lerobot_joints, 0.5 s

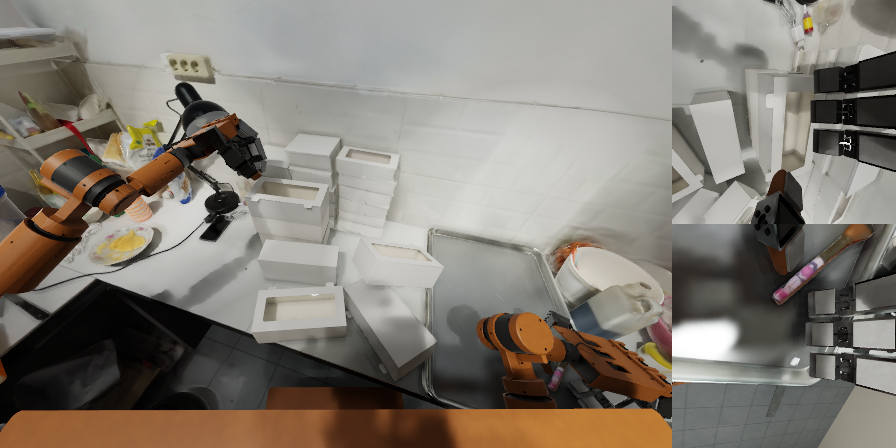R joints 93 -91 -91 -107 -85 103 49, 226 -564 38, -16 29 -94, 87 49 0, 40, tips -135 -54 130, -140 -99 129, -116 -127 127, -95 -154 115. L joints -140 -44 -54 108 -20 -35 118, 652 226 361, -19 -43 -88, 86 35 -36, 46, tips -133 60 128, -140 113 128, -116 139 128, -90 162 115. Torso joints 631. Base. Head 0 45. Camera 89 2 708, 72 -1 -70, 0 -100 0
{"right_j1.pos": 92.7, "right_j2.pos": -91.4, "right_j3.pos": -90.9, "right_j4.pos": -107.1, "right_j5.pos": -85.3, "right_j6.pos": 103.5, "right_j7.pos": 49.3, "right_grip.pos": 35, "right_thumb_x.pos": -135.1, "right_thumb_y.pos": -53.6, "right_thumb_z.pos": 130.0, "right_index_x.pos": -139.6, "right_index_y.pos": -99.5, "right_index_z.pos": 128.8, "right_middle_x.pos": -116.4, "right_middle_y.pos": -126.8, "right_middle_z.pos": 126.7, "right_ring_x.pos": -95.2, "right_ring_y.pos": -153.5, "right_ring_z.pos": 114.9, "left_j1.pos": -140.4, "left_j2.pos": -44.0, "left_j3.pos": -53.7, "left_j4.pos": 108.1, "left_j5.pos": -19.7, "left_j6.pos": -34.9, "left_j7.pos": 117.8, "left_grip.pos": 38, "left_thumb_x.pos": -132.8, "left_thumb_y.pos": 60.1, "left_thumb_z.pos": 128.5, "left_index_x.pos": -140.5, "left_index_y.pos": 112.7, "left_index_z.pos": 127.7, "left_middle_x.pos": -115.5, "left_middle_y.pos": 138.9, "left_middle_z.pos": 127.6, "left_ring_x.pos": -89.9, "left_ring_y.pos": 162.2, "left_ring_z.pos": 115.5, "t1.pos": 630.5, "forward.pos": 0.0, "left.pos": 0.0, "turn_left.pos": 0.0, "pan.pos": 0.0, "tilt.pos": 45.0}

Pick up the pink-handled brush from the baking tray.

{"right_j1.pos": 92.5, "right_j2.pos": -91.3, "right_j3.pos": -90.9, "right_j4.pos": -106.2, "right_j5.pos": -84.9, "right_j6.pos": 103.4, "right_j7.pos": 50.4, "right_grip.pos": 35, "right_thumb_x.pos": -135.3, "right_thumb_y.pos": -53.7, "right_thumb_z.pos": 129.8, "right_index_x.pos": -139.7, "right_index_y.pos": -99.4, "right_index_z.pos": 128.2, "right_middle_x.pos": -116.4, "right_middle_y.pos": -126.8, "right_middle_z.pos": 126.5, "right_ring_x.pos": -95.1, "right_ring_y.pos": -153.4, "right_ring_z.pos": 114.6, "left_j1.pos": -140.4, "left_j2.pos": -44.0, "left_j3.pos": -53.7, "left_j4.pos": 108.1, "left_j5.pos": -19.7, "left_j6.pos": -34.9, "left_j7.pos": 117.8, "left_grip.pos": 38, "left_thumb_x.pos": -132.7, "left_thumb_y.pos": 60.5, "left_thumb_z.pos": 128.2, "left_index_x.pos": -140.9, "left_index_y.pos": 113.1, "left_index_z.pos": 127.7, "left_middle_x.pos": -116.3, "left_middle_y.pos": 139.7, "left_middle_z.pos": 127.6, "left_ring_x.pos": -90.5, "left_ring_y.pos": 162.8, "left_ring_z.pos": 115.5, "t1.pos": 630.5, "forward.pos": 0.0, "left.pos": 0.0, "turn_left.pos": 0.0, "pan.pos": 0.0, "tilt.pos": 44.9}
